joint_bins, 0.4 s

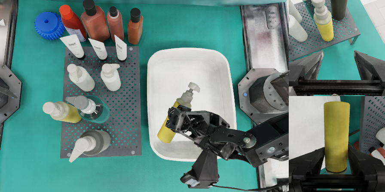R joints 30 -7 26 -33 65 -33, -81 -122 185, 36 39 -85, 15 87 46, 40. L joints -21 -59 48 0 54 -1, -78 262 278, -26 -69 -68, -94 34 1, 57. Camera -127 -8 691, 18 -5 -98, 0 -100 5

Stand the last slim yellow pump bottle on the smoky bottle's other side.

135 139 115 96 143 95 0 128 128 128 128 128 128 223
